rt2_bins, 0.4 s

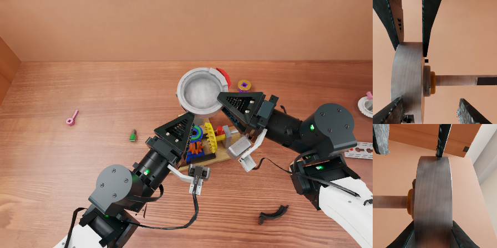R 338 -24 341, 43 90 10, -22 0 98, 26. L 302 44 313, 82 -57 12, 18 5 -98, 47. Camera 54 8 754, 49 8 -87, 5 -100 -6

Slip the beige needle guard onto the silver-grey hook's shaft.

0 128 128 129 128 127 128 255 128 129 123 130 130 129 121
